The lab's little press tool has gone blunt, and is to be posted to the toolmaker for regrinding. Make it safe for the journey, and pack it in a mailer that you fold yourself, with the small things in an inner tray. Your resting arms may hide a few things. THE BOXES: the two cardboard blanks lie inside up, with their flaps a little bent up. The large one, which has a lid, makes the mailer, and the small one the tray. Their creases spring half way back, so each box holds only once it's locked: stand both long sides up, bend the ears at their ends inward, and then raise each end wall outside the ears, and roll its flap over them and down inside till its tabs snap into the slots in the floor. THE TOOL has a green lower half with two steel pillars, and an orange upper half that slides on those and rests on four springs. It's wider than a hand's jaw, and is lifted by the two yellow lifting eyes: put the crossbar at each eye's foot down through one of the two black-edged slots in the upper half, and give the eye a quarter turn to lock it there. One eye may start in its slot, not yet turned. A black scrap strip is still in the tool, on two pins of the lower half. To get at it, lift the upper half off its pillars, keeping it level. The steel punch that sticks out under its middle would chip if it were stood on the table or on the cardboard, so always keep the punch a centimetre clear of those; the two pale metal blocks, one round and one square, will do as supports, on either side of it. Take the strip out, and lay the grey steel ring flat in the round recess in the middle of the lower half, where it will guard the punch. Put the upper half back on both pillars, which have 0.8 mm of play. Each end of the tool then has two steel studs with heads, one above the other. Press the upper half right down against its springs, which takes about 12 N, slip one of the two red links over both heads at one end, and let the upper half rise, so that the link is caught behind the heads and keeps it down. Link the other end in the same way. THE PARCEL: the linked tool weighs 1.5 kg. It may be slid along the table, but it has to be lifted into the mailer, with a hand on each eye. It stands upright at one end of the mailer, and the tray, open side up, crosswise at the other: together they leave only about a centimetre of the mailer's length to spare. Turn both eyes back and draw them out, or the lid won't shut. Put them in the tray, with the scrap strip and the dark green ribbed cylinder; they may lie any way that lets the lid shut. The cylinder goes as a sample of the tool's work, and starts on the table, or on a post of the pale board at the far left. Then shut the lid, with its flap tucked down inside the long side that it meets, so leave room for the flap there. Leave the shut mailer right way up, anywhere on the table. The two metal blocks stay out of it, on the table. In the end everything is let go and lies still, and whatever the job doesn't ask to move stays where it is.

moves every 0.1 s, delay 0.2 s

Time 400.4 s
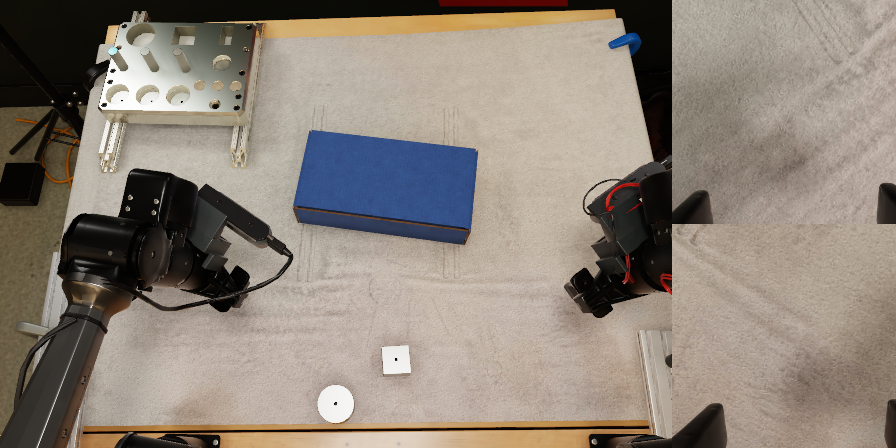C568 R564674300485596522583500556069 L448674304515597521581500441069

hold
hold
hold
hold
hold
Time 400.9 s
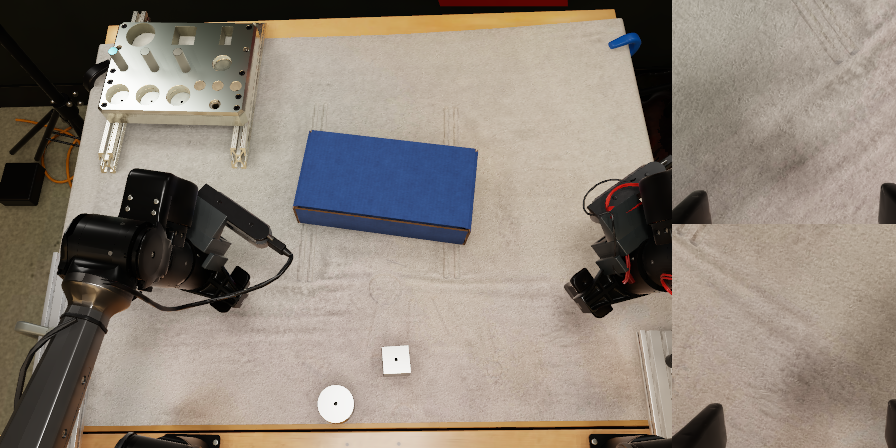C568 R564674300485596522583500556069 L448674304515597521581500441070

hold
hold
hold
hold
hold
